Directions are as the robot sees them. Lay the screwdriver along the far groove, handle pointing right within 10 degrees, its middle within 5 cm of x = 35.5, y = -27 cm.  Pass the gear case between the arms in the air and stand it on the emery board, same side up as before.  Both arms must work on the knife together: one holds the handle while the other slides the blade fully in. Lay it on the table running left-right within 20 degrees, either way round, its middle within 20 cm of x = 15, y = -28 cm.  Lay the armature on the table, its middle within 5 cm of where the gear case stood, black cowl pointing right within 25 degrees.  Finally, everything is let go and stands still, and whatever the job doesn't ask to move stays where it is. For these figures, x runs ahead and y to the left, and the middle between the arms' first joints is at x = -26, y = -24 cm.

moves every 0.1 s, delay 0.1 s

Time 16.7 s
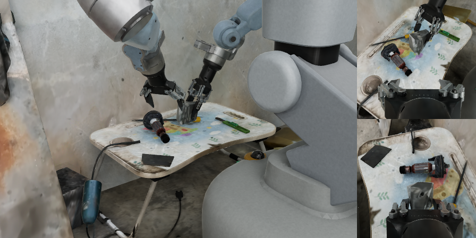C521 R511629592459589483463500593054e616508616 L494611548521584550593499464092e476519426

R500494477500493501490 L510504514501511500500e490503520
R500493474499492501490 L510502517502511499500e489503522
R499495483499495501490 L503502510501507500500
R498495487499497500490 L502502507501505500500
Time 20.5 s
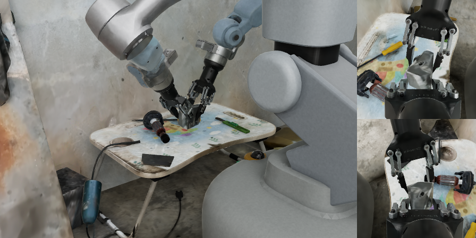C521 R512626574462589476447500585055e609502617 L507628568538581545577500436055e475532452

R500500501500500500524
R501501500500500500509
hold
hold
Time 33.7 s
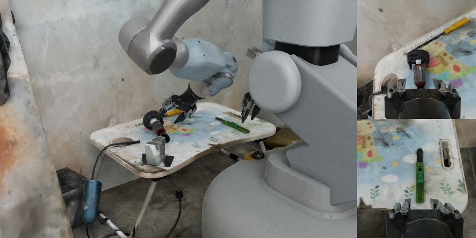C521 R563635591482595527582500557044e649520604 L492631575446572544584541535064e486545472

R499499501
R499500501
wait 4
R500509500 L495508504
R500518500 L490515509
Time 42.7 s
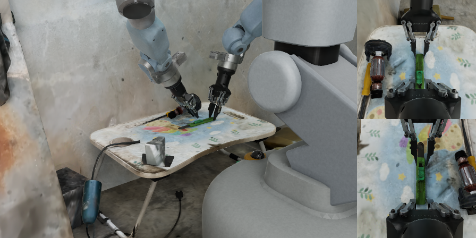C521 R534645620474594480440501580024e612506616 L517639606545582535562500421022e476521510

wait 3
L501506501500501500500
L501513502500503500500
L500515501
L497513500
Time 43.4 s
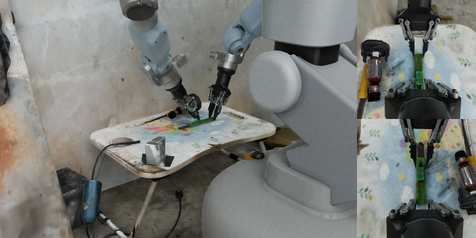C521 R534645620474594480440501580024e612506616 L518642607547582534560500420022e478522512

L497507500500499501478
L499503500500500501478
L500501500500500501486
L500501500500500500486
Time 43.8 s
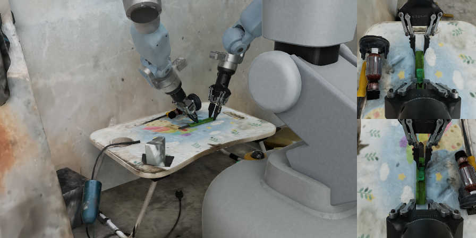C521 R534645620474594480440501580024e612506616 L518644607546582534560500420014e480524513

L500501500500500500486
L507501505
L514501510
L517501512
L515501510
L512500508
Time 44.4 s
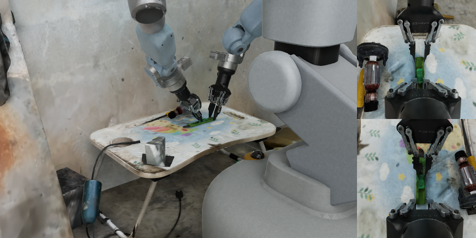C521 R534645620474594480440501580024e612506616 L522644610546582534560500420014e482524516

L509501506
L508501505e507507500
L507500504e506507499
L507500504
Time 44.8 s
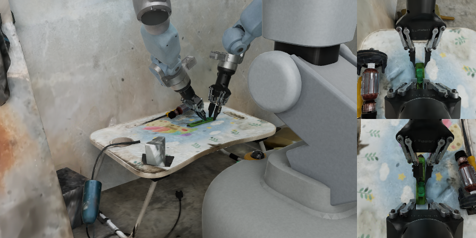C521 R534645620474594480440501580024e612506616 L526644613546582534559501420014e486526518

L507500504
L508501504
L506501503
L504500501
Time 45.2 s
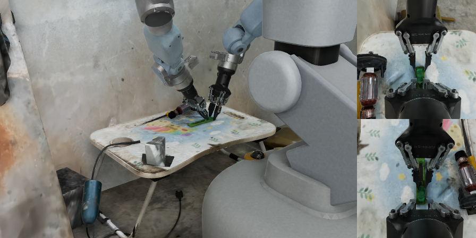C521 R534645620474594480440501580024e612506616 L528644615545582534560500420014e487527519

L503500501
L503500501
L503500500
L503500500
L503500500
L503500500
L503500500
L503500500
L503500500
L503500500
L503500500
L503500500
R500500500500500500522 L503500500500500500517
R500500500500500500522 L503500500500500500517
R500500499500500500519 L503500500500500500514
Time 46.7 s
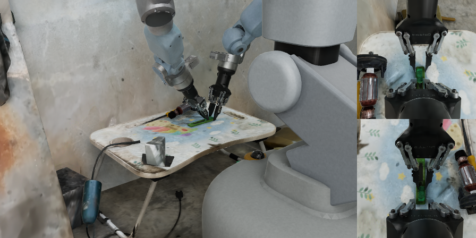C521 R534645620474595480440500580031e612506616 L528644615545582534560500420020e487527519

R500500500500500500507 L500500500500500500505
L500500500
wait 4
R503489502 L494490496
R506477505 L488480492
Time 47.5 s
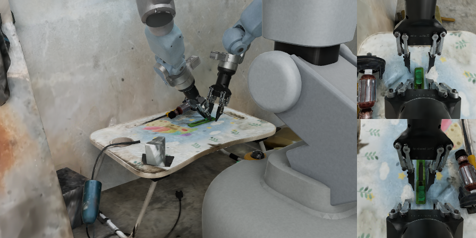C521 R535645620474595480440500580043e612506616 L529644615545582534560500420030e488527519

R507460510500500501532 L480467489500500500538
R506451511500500501532 L480458488501500500538
R506450510500500501540 L481455488501500500540
R506451508500499502535e530475505 L483457488501501499540
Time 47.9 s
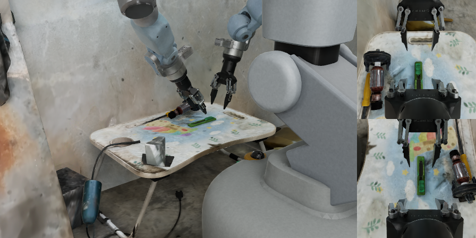C521 R541631624476595481441501581072e620496620 L520633608544583534560500420063e475520510

R501469504500499502526e520487502 L492473495501501499535e486492484
R495486501499500502513 L497489500501500500522e496501492
R493495497 L505497501500500499508
R494495500
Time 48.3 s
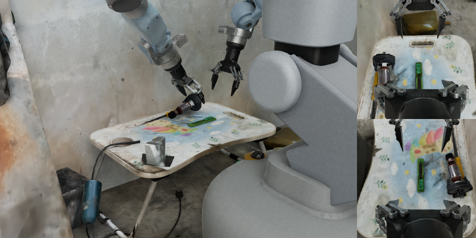C521 R543623625475595480440501580102e627491621 L517624606545582534560501420102e469516505

R495495501 L499499501
R495495501 L499499502
R496496501 L499499501
R498498501
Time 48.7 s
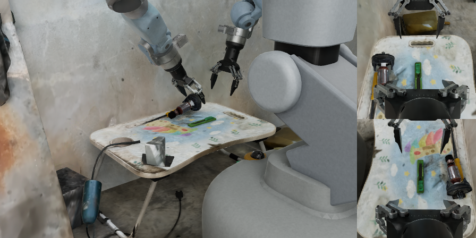C521 R542622625475595480440501580102e627491621 L517624606545582534560500420103e469517505

hold
hold
hold
hold
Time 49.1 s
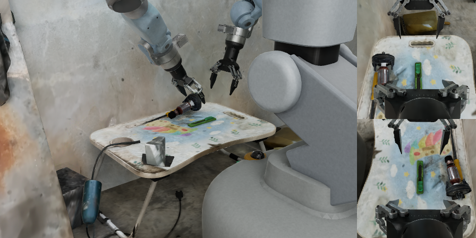C521 R542622625474595480440501580102e627491621 L517624606545582534560500420103e469516505

hold
hold
hold
hold
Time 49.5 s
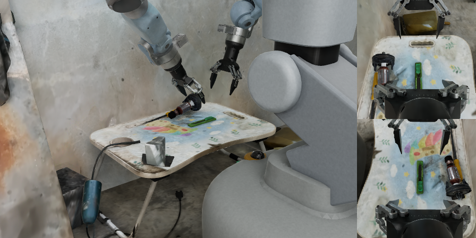C521 R541622625474595480440501580102e627491621 L517624606545582534560500420103e469516505

hold
hold
hold
hold
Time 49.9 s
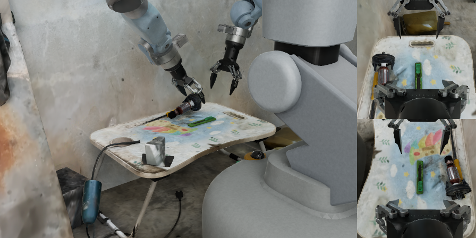C521 R541622625474595480440501580102e627491621 L517624606545582534560500420103e469516505

done
